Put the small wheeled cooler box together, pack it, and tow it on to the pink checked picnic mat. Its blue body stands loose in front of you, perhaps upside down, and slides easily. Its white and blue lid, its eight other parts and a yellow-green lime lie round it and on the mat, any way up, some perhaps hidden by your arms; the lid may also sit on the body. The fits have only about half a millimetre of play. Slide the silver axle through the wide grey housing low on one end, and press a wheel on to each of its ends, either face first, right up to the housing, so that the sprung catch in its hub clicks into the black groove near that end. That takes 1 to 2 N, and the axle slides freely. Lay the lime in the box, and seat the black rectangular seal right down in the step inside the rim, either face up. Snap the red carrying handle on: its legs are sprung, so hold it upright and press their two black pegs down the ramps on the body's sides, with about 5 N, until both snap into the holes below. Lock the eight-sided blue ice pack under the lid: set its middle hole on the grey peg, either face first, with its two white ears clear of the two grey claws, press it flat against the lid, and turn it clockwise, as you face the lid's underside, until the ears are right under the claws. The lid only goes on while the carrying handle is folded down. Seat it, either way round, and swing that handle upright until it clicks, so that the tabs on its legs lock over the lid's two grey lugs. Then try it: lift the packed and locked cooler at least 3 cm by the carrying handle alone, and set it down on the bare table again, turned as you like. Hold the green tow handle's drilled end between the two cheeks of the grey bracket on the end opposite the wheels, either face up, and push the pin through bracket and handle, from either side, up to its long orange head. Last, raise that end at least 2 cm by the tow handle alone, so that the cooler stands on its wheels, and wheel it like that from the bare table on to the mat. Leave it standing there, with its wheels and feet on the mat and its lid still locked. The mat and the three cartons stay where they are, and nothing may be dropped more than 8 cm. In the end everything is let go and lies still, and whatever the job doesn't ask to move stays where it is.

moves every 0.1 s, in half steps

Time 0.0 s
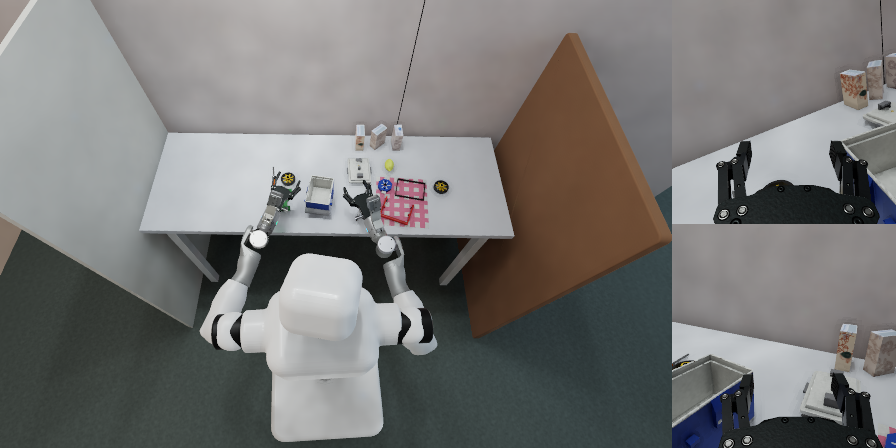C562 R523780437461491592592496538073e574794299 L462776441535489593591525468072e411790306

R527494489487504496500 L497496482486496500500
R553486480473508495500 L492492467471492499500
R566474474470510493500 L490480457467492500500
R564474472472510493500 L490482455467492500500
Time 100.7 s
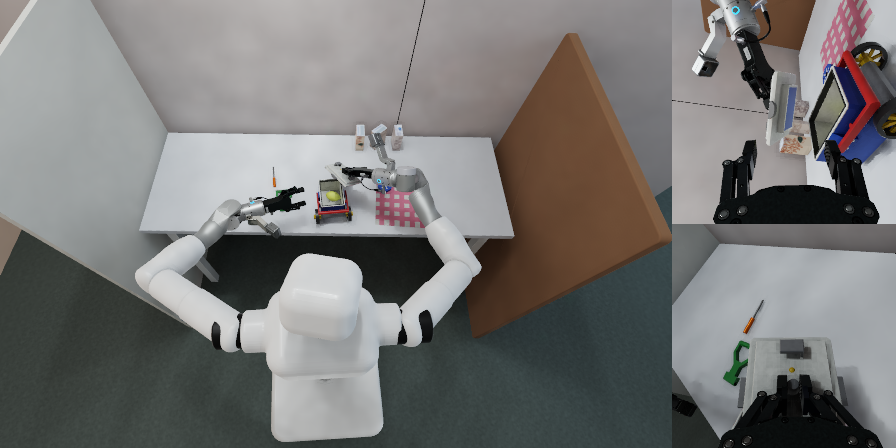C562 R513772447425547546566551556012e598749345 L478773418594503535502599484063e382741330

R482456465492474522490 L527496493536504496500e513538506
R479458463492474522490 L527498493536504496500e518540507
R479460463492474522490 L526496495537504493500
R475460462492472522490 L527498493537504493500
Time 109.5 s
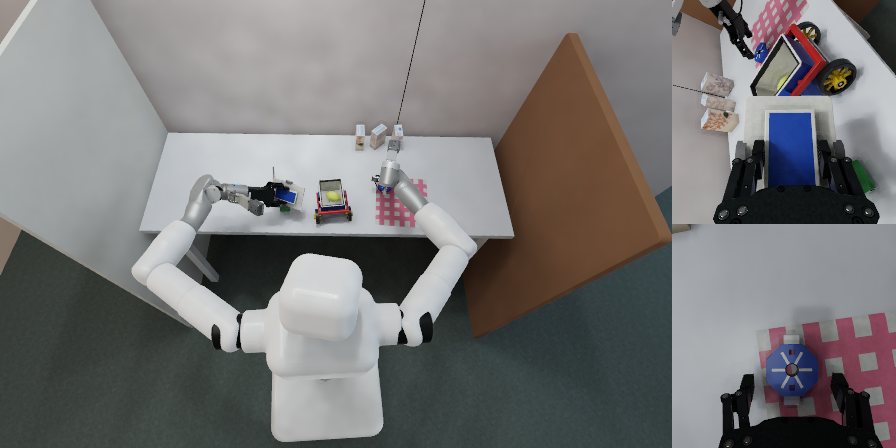C562 R557801454510587548598500480072e592738354 L461778422588542521476578442048e383732333

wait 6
R501514504
R501528508
R501540506
R503542508
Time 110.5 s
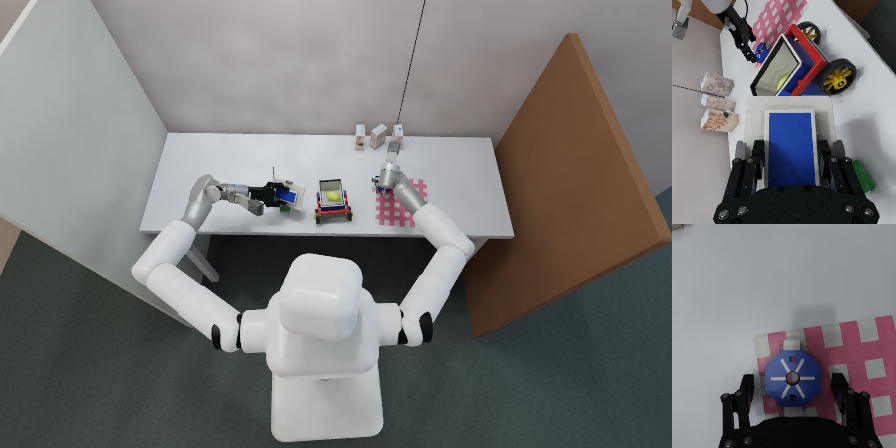C562 R557806456510587549598500479072e591740354 L461778422588542521476578442048e383732333

R503530506
R502518502
R498508500
R498506498
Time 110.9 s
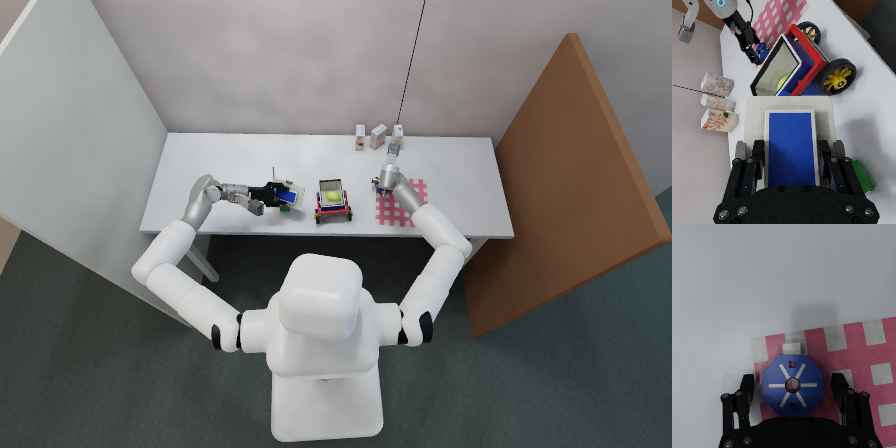C562 R557809457510587549598500479072e590741354 L461778422588542521476578442048e383732333

R500504498500500500460
R500502500500500500460
R500502498500500500460
R500502498500500500460
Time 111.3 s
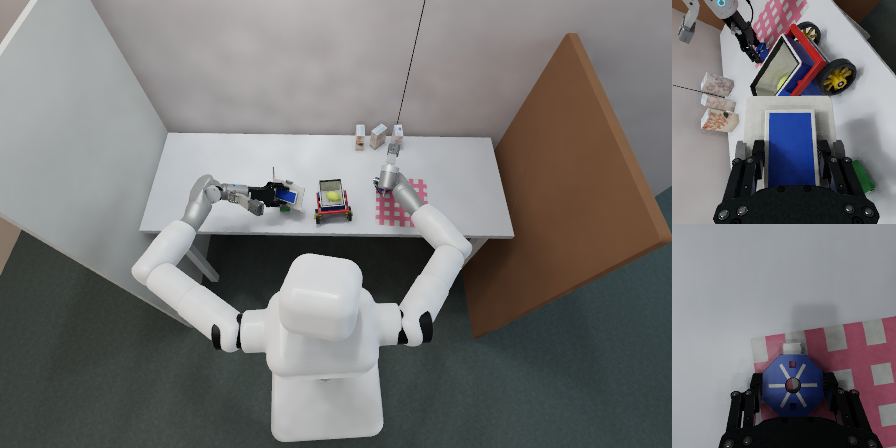C562 R557809457511587549598500479056e590741354 L461778422588542521476578442048e383732333

R498502498500498500460
R500502498500498500460
hold
hold
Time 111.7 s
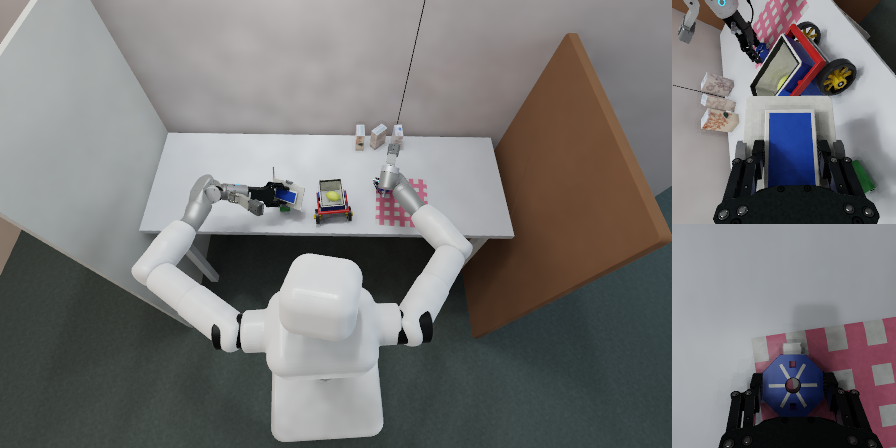C562 R557809457510587549598500479056e591741354 L461778422588542521476578442048e383733333

R488476490501492508490 L525488502498498486490
R474450478505486515490 L550474505497496472490
R482454489506490511490 L539484501498500480490
R473458485509484515490 L541484501496500480490
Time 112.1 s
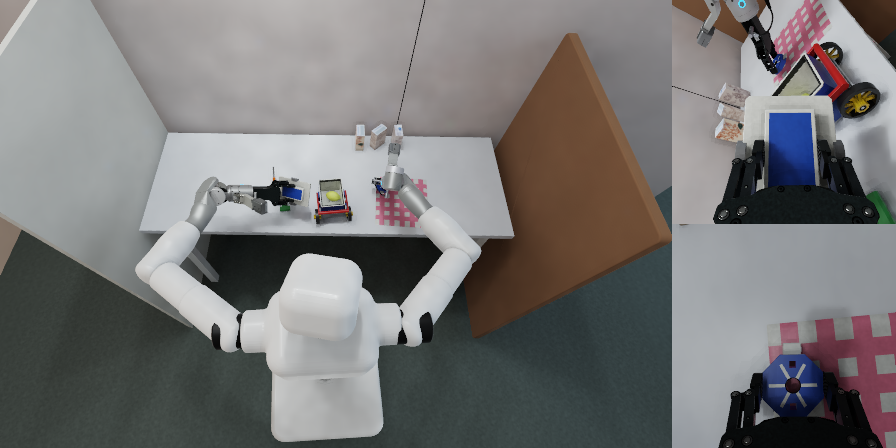C562 R553803453499586551599508487056e596739350 L468774423593530522488580441048e384735335

R461458472510476523490 L552474507495498470490
R459452465511474527490 L564472505494500467490
R455454463511474527490 L564474505494500467490
R457454463513474526490 L537484504450494470490
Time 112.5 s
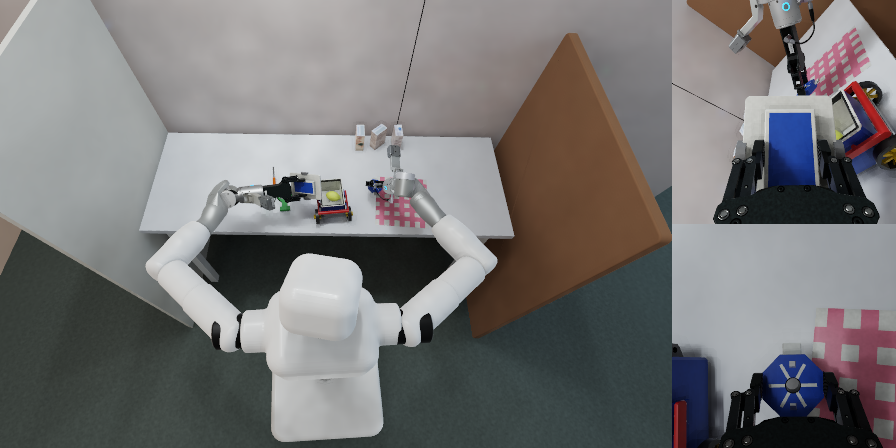C562 R544795446474579555596527507056e605738342 L479768424597510523508575434048e388739338

R459454463513474526490 L514498500408492474490
R458456461513474526490 L499504496392492477490e499508496
R457456463515476526490 L503500493392492477490e499514494
R476472480530454488490 L501498496394492474490
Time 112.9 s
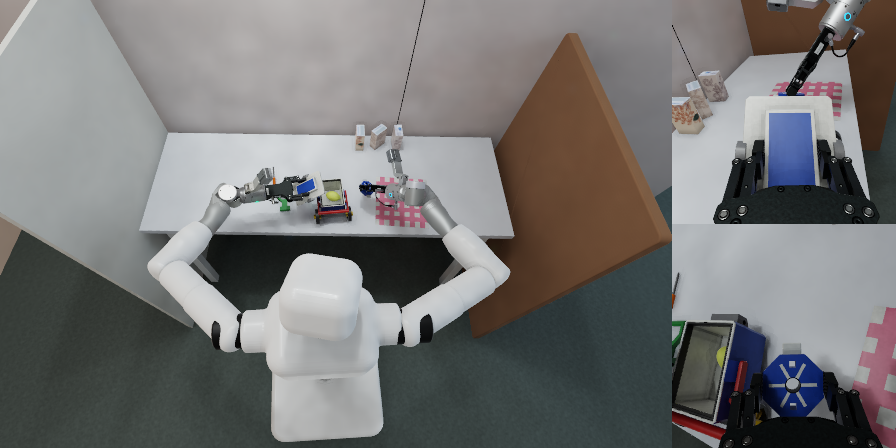C562 R536787439451568555587537531056e611737334 L480768424597510522522504403048e388740338

R493488495545440457490 L499500496396492474490
R498494498531456466490e500498500 L500500498441496486490
R500494498534454463490e500496500 L502502498441496486490
R500494502550436448490 L502500500409492480490
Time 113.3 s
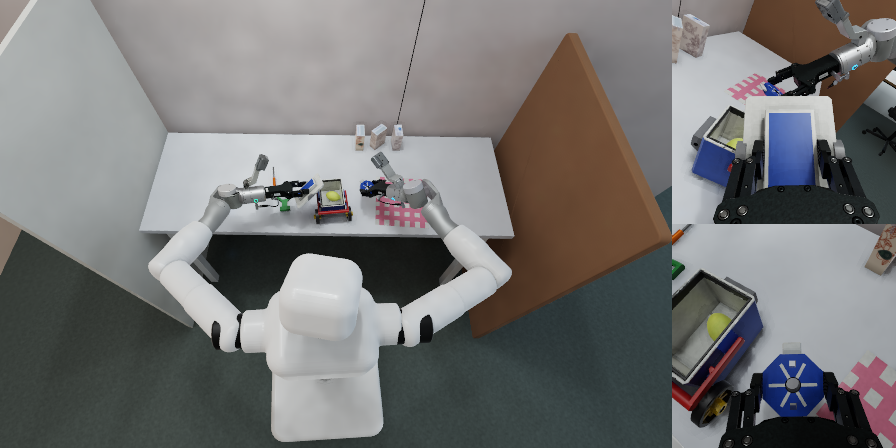C562 R536787438451567555572497569056e612735334 L479768424597509522523446419048e389741339

R498496498555426442490 L527486501438498472490
R498492500554426440490 L551472503482502469490e529540515
R500492502554428440490 L565472503494504467490e538550520
R500492502555428442490 L564472505494504465490
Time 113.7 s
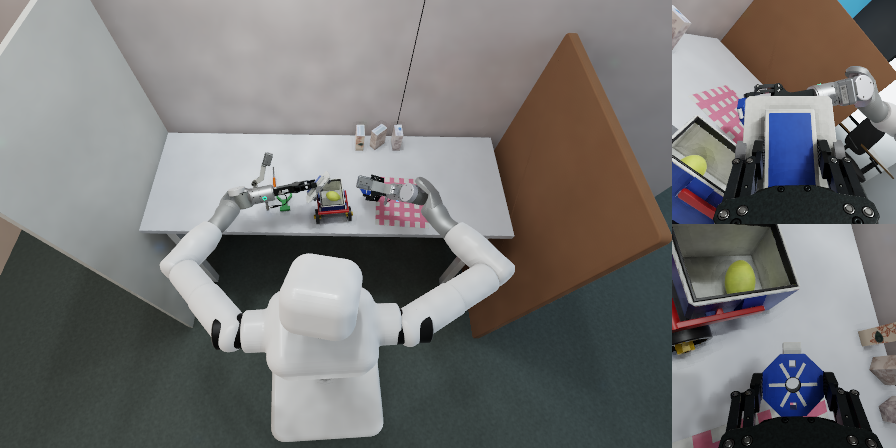C562 R535786438450567555514443581056e612731334 L489762425597491521508429430048e394747342

R500494502555428442490 L564472505494504465490
R502496502555428442490 L565470503494504467490
R503494504554428440490 L541484501496504480490
R501494504554428440490 L514496498499502492490
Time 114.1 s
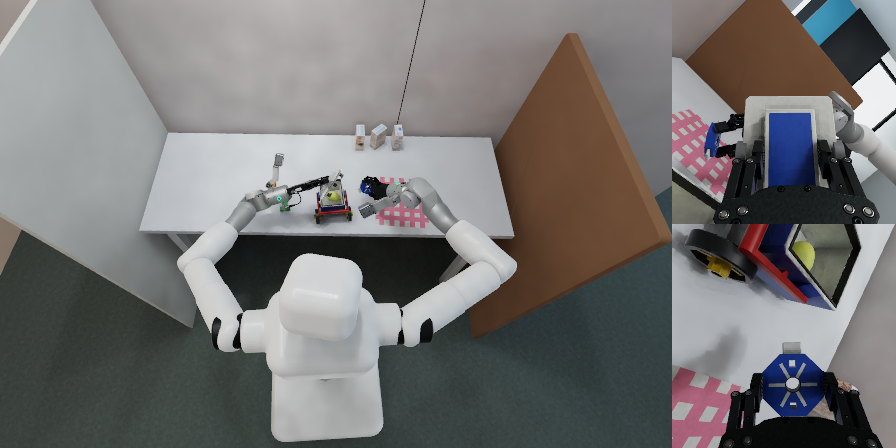C562 R535787438451567555447426542056e611728335 L499757426595474519494426432048e402753346

R498492502555426442490e497500505
R498494502553428442490e498504502
R498494502553430444490
R496494501553428442490
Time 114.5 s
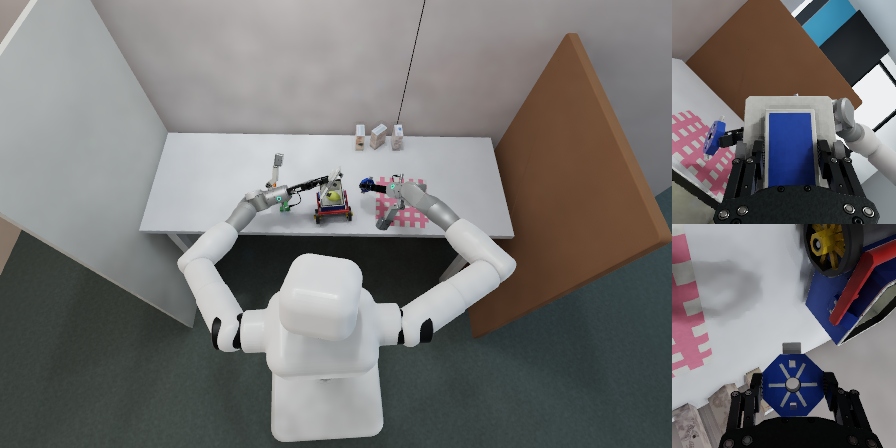C562 R536787438450567556414456476056e611727336 L498758426595474519494426433048e402753346

R498494500552426440490
R496492501555426442490
R479478483539448477490
R459460465522468512490
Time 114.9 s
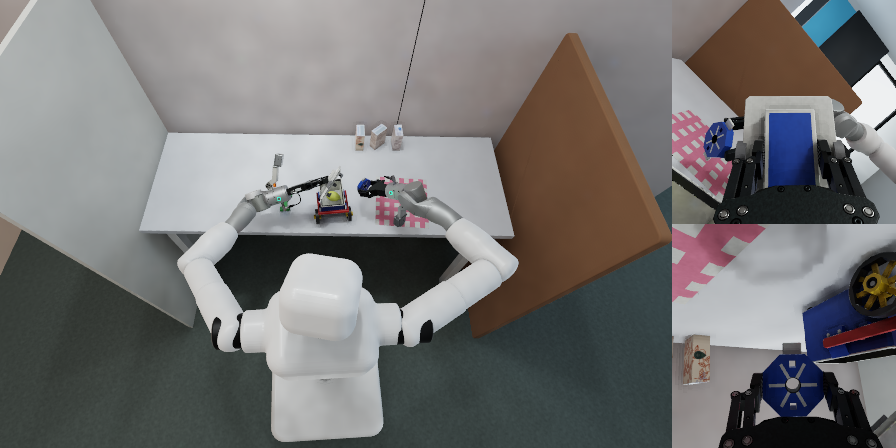C562 R532784436443562554427492432056e612725335 L498758426595474519493426433048e402753346

R459454463517476525490
R458456461515476526490
R457456463517476525490
R457456463517478527490
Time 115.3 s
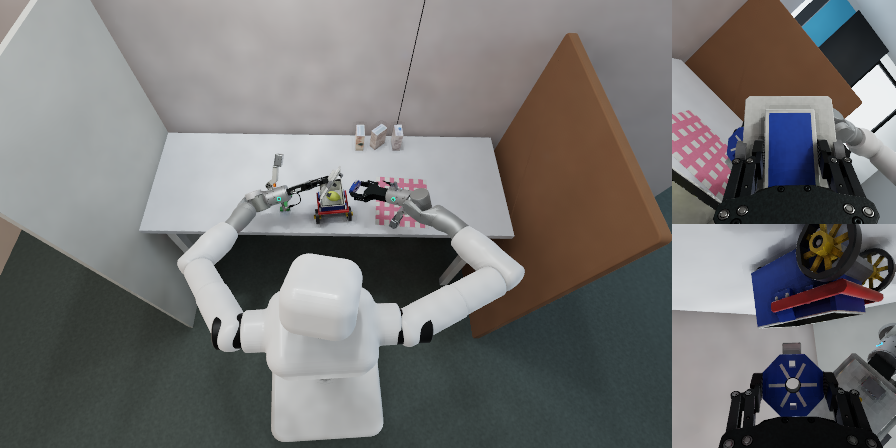C562 R523775428424543548442488419056e615727330 L498758426595474519493426433048e402753346

R461462464515480526490
R468468469514484520490
R475472476511486516490
R486482488506492509490
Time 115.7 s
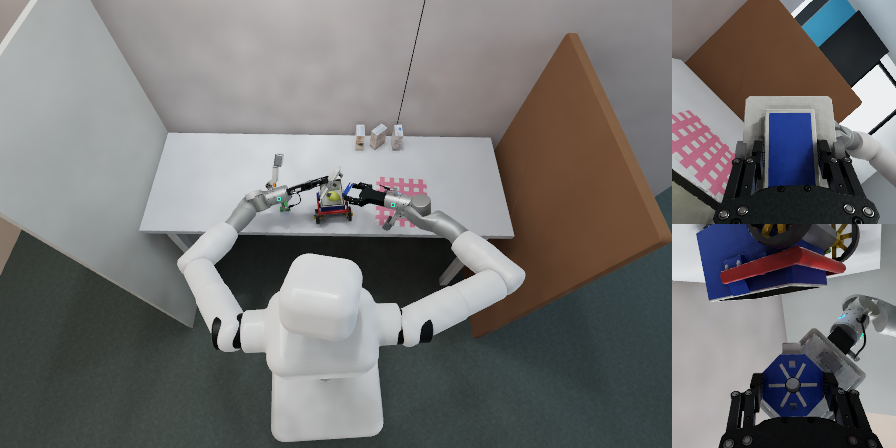C562 R517769422414528542453488412056e615728328 L498758426595474519493426433048e402753346

R487486498505496505490
R484482501505498505490
R482484499505496505490
R484486499505496505490
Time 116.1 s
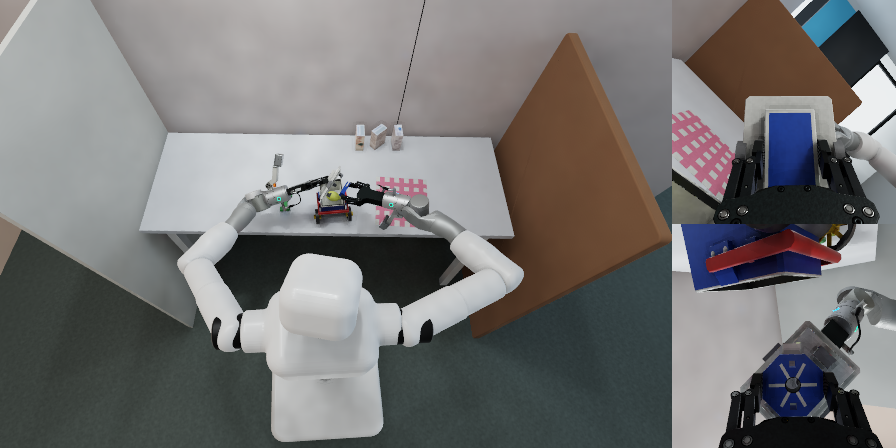C562 R514767421412524540456489411056e615729329 L498758426595474519493426433048e402753346

R486486500503496506490
R488486502
R488486502503498504490
R488486500505498505490e496512503
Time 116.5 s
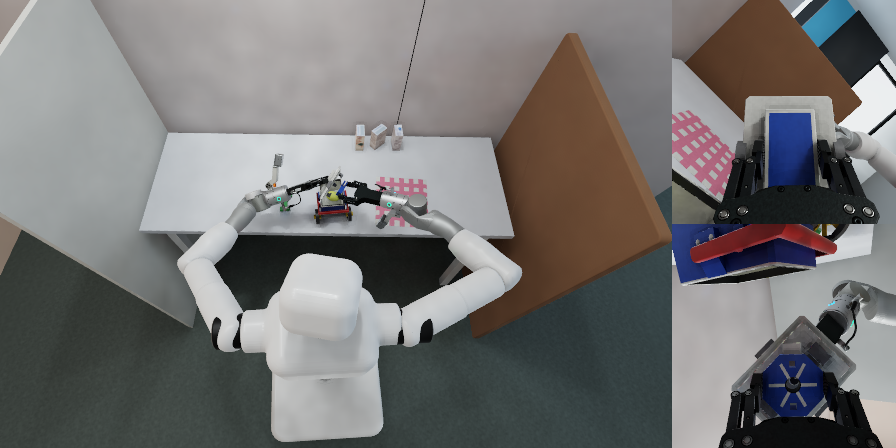C562 R511765421410521539458489410056e614729330 L498758426595474519493426433048e402753346

R492490499e498512502
R496496501
R498496502
R498494502
R500494502
R500494502
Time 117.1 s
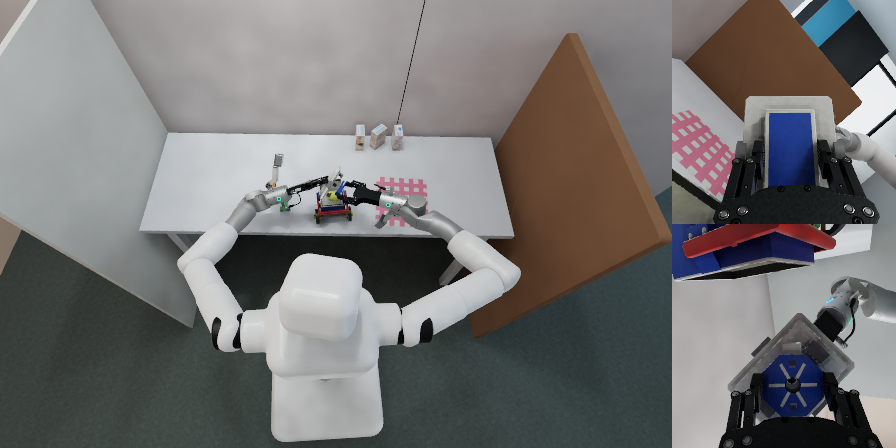C562 R511765421410520539459489410056e614730330 L498758426595474519493426433048e402753346

R500496502
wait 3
R494500503498498502490
R491500504498496502490
R489500506
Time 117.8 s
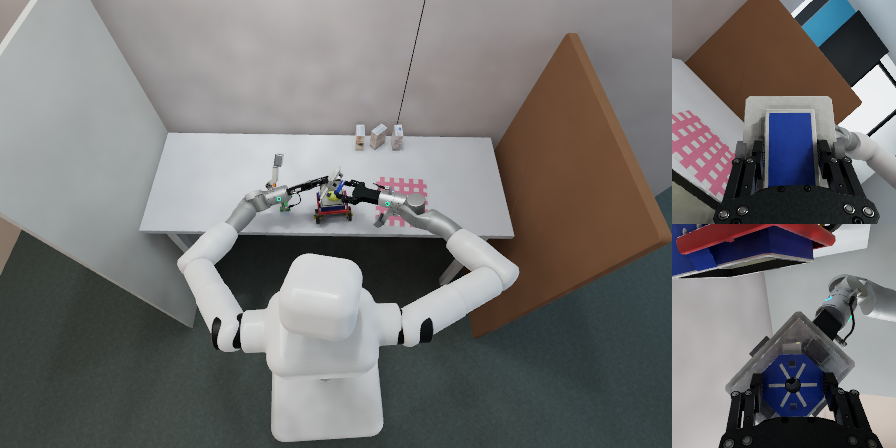C562 R509764421409519537460488409056e613731332 L498758426595474519493426433048e402753346

R489498506
R489496506
R491496506
R491496508
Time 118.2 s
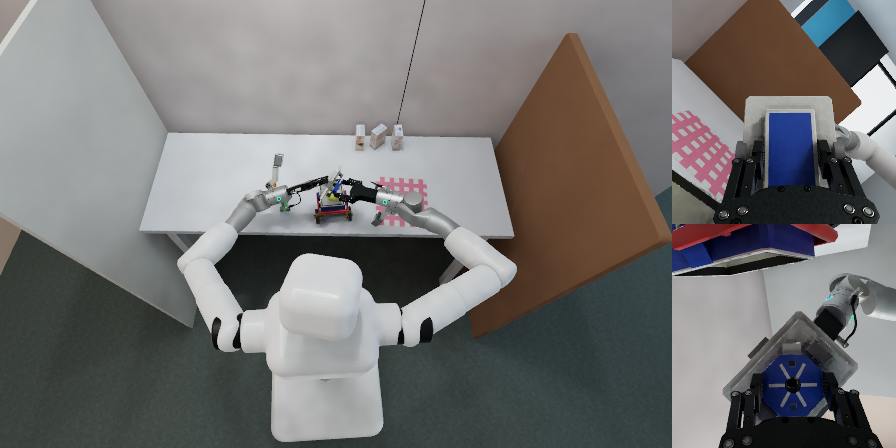C562 R507764422409519537460488409056e612731333 L498757426595474519493426433048e402753346

R489496506
R489496506
R489496506
R492496503485496507490
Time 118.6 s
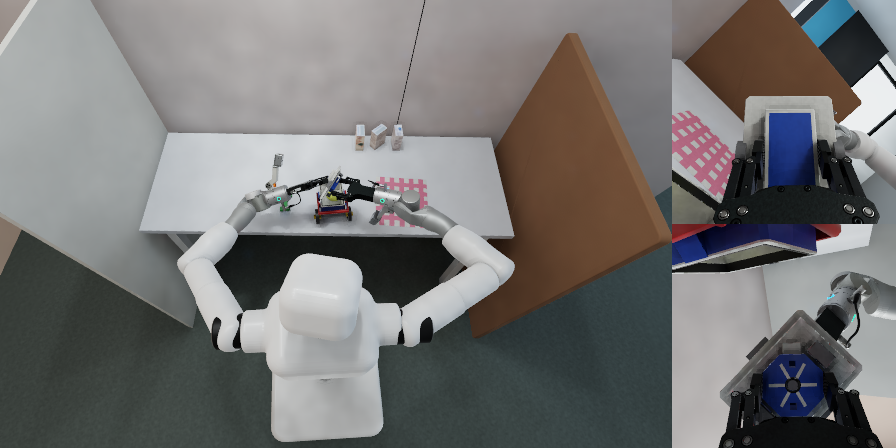C562 R505763423409519536461486409056e611731335 L498757426595474519493426433048e402753346

R498498500472490513490
R498498500470488515490
R498498500470488515490
R498500500470488515490
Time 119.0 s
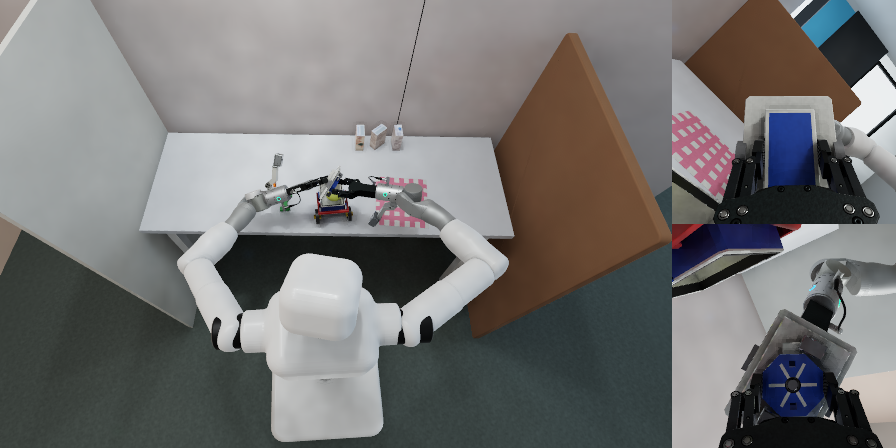C562 R505763423404515525471463412056e608732339 L498757426595474519493426433048e402753346

R498500500470488515490
R498500500468490516490
R498498500468490516490
R500498500468488516490
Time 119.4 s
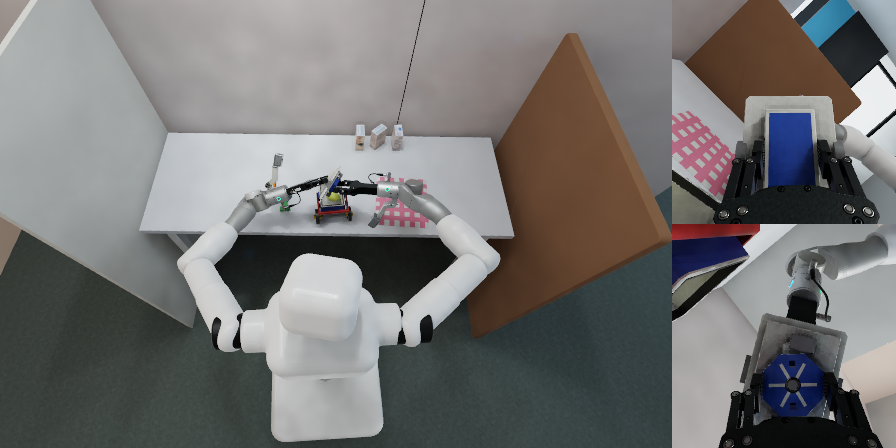C562 R505763423401509514483441421056e604734344 L498757426595474519493426433048e402753346

R500498500468488516490
R498498500470488515490
R498498500470488515490
R498500500481494509490
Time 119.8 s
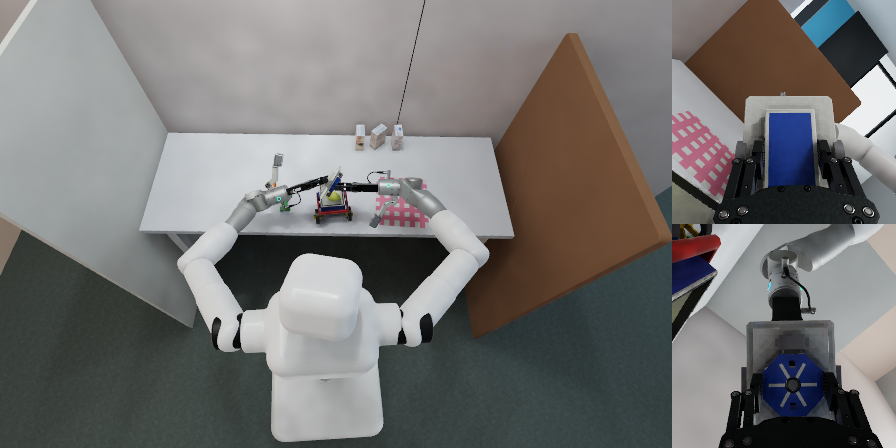C562 R505762422400501505496425434056e599736349 L498757426595474519493426433048e402753346

R498500500495498505490
hold
R498496498
R500496498
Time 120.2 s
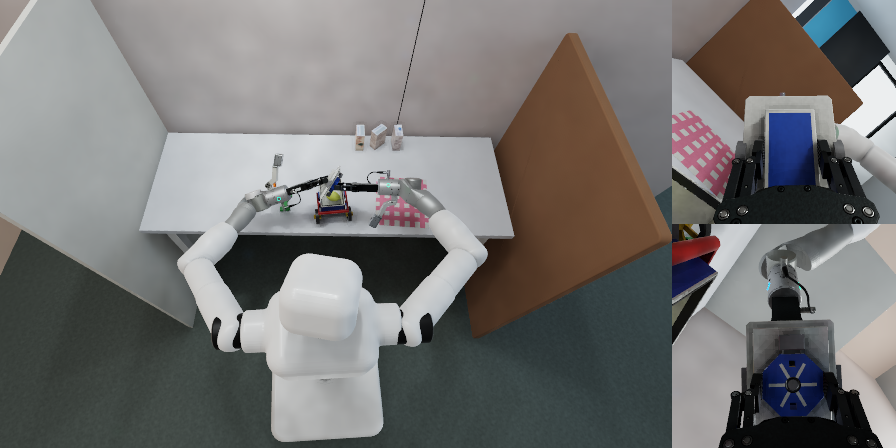C562 R505763423400500505497425434056e598737349 L498758426595474520494426433048e402753346

R500496498
R500496498
R498498498
hold
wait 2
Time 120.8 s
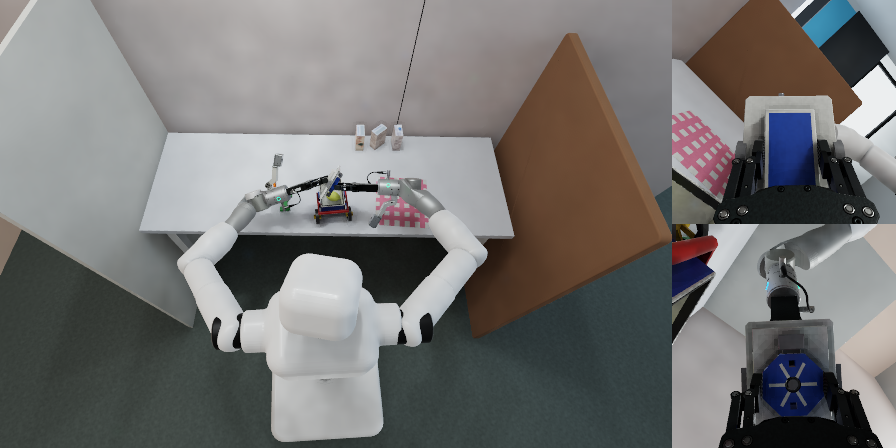C562 R505763423400500505497424435056e598737349 L498757426595474520494426433048e402753346

R500498498500500500514
R500498498500500500510
R500500498500500498508
R502508502 L497502505
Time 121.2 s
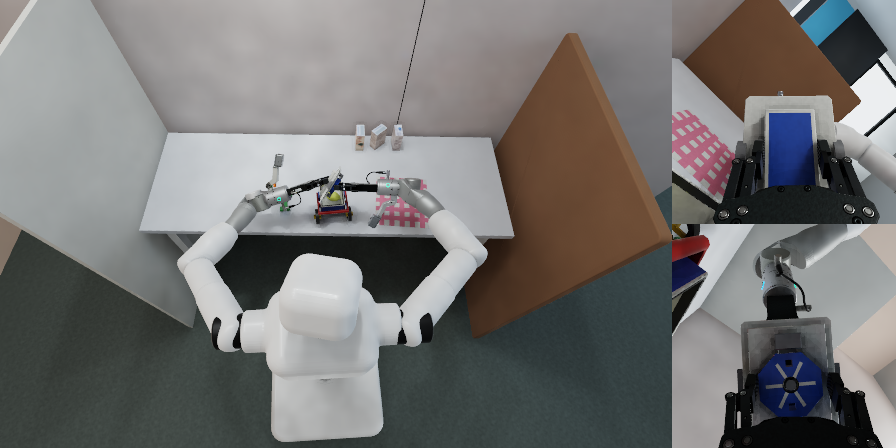C562 R504762422400499504498424435065e598737349 L498757425595474519493427432048e402753346

R503506504 L497502505
R502504502 L499500504
R528512489
R553522476
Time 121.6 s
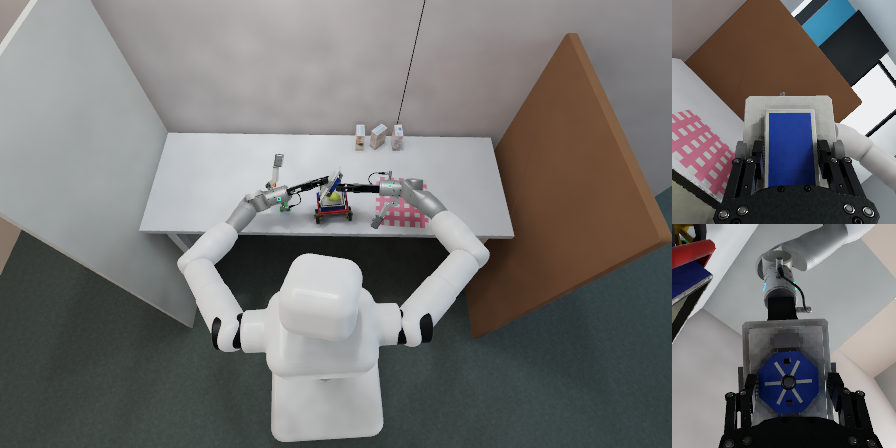C562 R506762421400500504498424435065e599737348 L498758426595474519493426433048e402753346

R540518483
R530518499495508493500 L504506475498490513490
R538520509491514485500 L507512450496480525490
R553522515489518482500 L502510443497480527490
